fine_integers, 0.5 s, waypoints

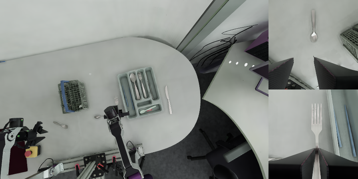R 326 -235 112, 35 -1 -94, -5 -100 0, 7. L 265 244 181, -17 -24 -96, 81 -59 1, 34. Camera 348 -358 1094, 10 -2 -99, -20 -98 0
32559,-23508,11159,30851,-713,5651,726,26493,24400,18134,26526,13464,-3920,3356

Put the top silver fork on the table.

21839,-7195,10424,30964,-452,5500,0,26503,24417,18152,26534,13466,-3909,3400
